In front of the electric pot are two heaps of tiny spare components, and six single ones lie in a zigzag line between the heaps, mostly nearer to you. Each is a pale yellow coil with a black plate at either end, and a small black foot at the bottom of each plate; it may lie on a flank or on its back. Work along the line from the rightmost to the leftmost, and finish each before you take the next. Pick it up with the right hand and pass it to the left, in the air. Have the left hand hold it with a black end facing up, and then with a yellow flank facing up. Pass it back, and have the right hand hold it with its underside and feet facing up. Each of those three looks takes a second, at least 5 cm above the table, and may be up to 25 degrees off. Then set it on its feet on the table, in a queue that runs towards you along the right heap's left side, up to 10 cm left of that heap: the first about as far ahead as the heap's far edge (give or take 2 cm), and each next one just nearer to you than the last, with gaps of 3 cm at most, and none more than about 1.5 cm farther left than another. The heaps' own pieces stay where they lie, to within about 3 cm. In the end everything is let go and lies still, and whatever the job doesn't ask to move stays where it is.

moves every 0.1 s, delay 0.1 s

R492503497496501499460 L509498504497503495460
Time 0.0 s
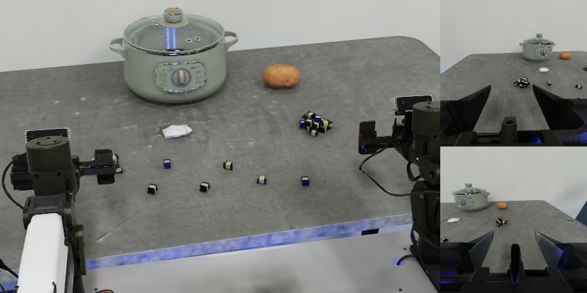C533 R584659520483524596599503516089 L440659494489525596599499511088

R483507494491501499460 L519495508493507491460
R478508491488503499460 L527486512493508488460
R477505490489505499472 L532481515495508487471
R476503490489506499485 L533483515494507487483
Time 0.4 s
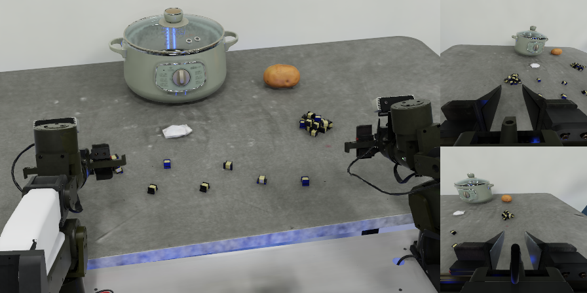C533 R574663516481538591598502519032 L451659497505538592599487500032

R477502490490507500500 L531483516493505487494
R477501491490506500500 L530483516492505487500
R477502491490506500500 L530484515492505488500
R477503491489506500500 L531486514491506488500
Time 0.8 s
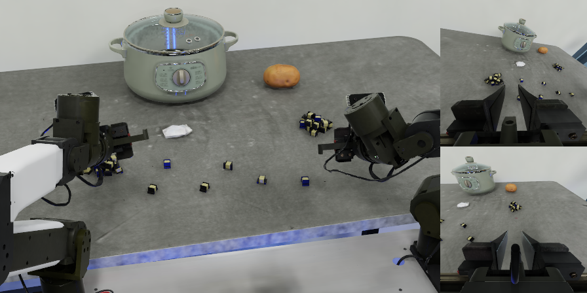C533 R563664512486551585599503515028 L462655502518548586596473495027

R478505491489505499500 L531488513490507487500
R480507492489505499500 L530488512489507487500
R481508493489504499500 L529488511489507488500
R482511494488503499500 L528489511488506488500
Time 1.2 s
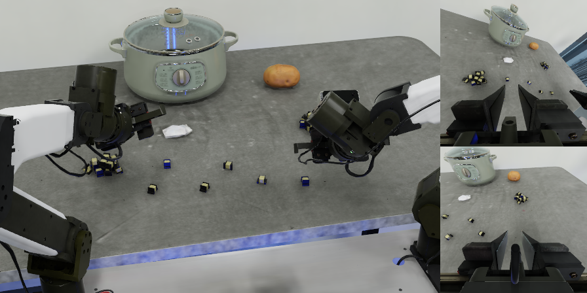C533 R555667508490563577599503510028 L474652507533556576590458492027

R483512494488503498500 L527490511488506488500
R486514496488503498500 L526490510487506489500
R489515498488503498500 L525490509487507489500
R493515500488503498500 L524491508487507490500
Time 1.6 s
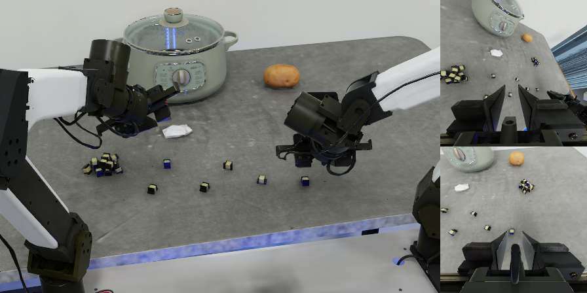C533 R548672507493576565600503507028 L484649511548563561582444494027

R495515501488503497500 L523492507486506490500
R497514501493502498500 L521492507486506490500
R499513502497501499500 L520492507486506491500
R500508502 L519493507486506491500
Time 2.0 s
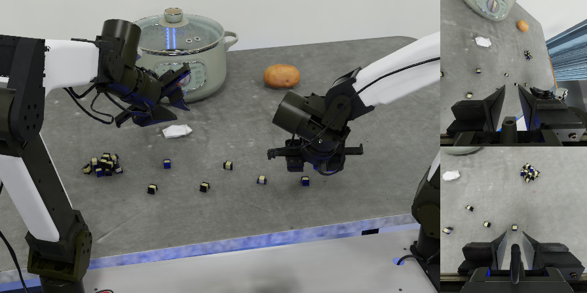C533 R547677507495581558600502505028 L491648513558567546576435499027

R500504502 L517493506486505492500
R500502501 L511495503490503495500
R501502501 L509496502491503495500
R501501501 L508496504491504495500
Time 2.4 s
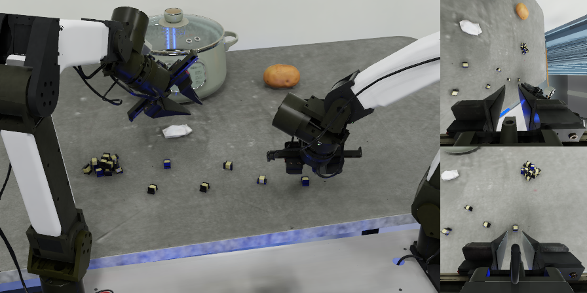C533 R547677507495581558600503505028 L496646514565568533571430506027

R501501501 L508496504491504495500
L506496502494503497500
L507496502494503497500
L507496504493503496500
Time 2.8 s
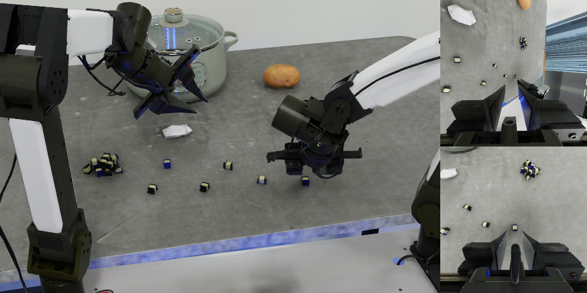C533 R547678507496581558600502504028 L499646515569568524568427510027

L508496504491504496500
L506496503493503497500
L503497501497502498500
L501498501
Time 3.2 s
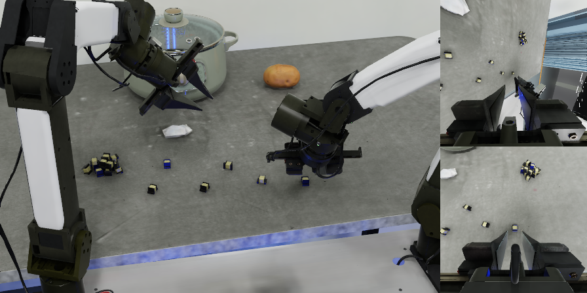C533 R547678507496581558600502504028 L501645516572567516566426515027

L501498502
L501498502
L501498502
L500499502
hold
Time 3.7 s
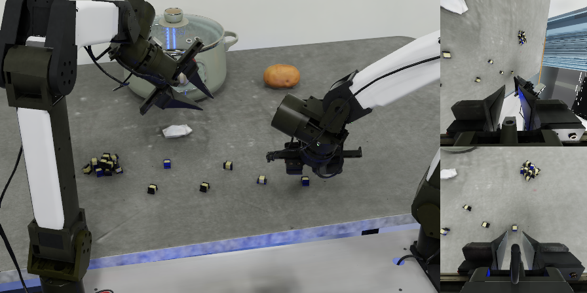C533 R547678507496581558600502504028 L501645516573567516565426514027

hold
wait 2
R501506502500499500500
R501511503
R500509502
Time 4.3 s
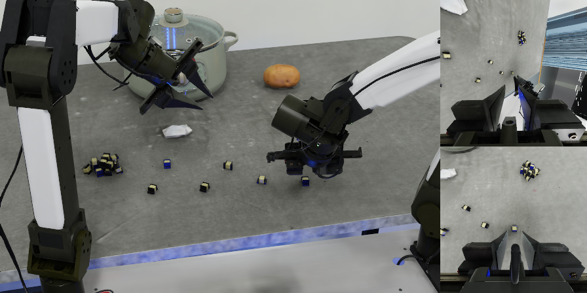C533 R548679508497581559600501505028 L501645516573567516565426514027

R498508502500498501500
R498509502
R499510501
R499508500
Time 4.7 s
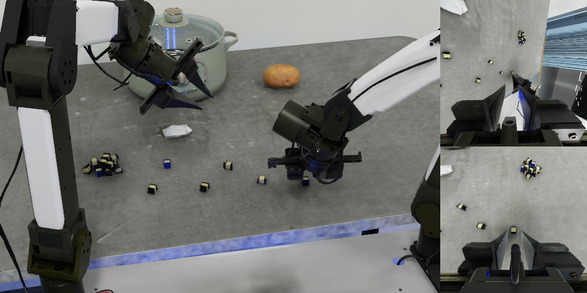C533 R548682509496581559600501506028 L501645516573567516565426514027

R498508501
R498509501
R498508501
R498505499499499501473
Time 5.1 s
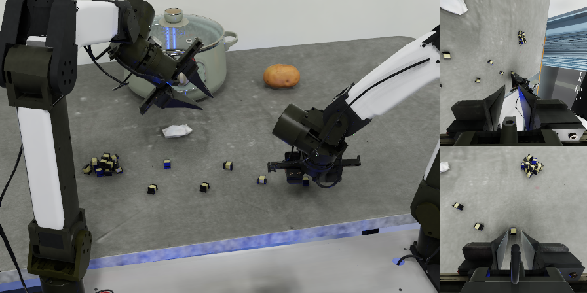C533 R548685510496581559600501506021 L501645516573567516565426514027

R499503499499499501473
R499502498499499501487
R499502498499499501489
R499502498499499500489
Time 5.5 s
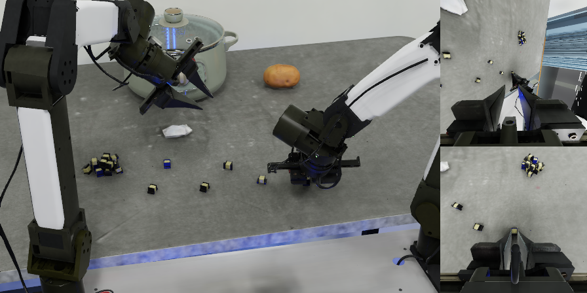C533 R548685511496580559600501506012 L501645516573567516565426514027

R499502498498499500489
R499502498
R499502498
R499502498
R500502498
R500501498
R500501499
R500501499
R500501499
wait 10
R500492499
R500483499
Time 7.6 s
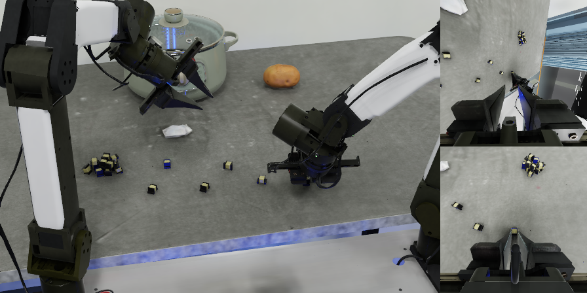C533 R547685510495582557600501507013 L501645516573567516565426514027

R500477502501493502490
R499475506502487504490
R495473508502483504490
R493472508502481503490
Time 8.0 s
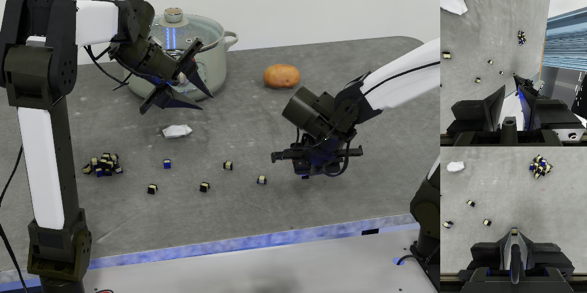C533 R546678508482584551597508522013 L501645516573567516565426514027

R488471510503480504490
R485472511504480505490
R482474511505481505490
R481475512505481506490
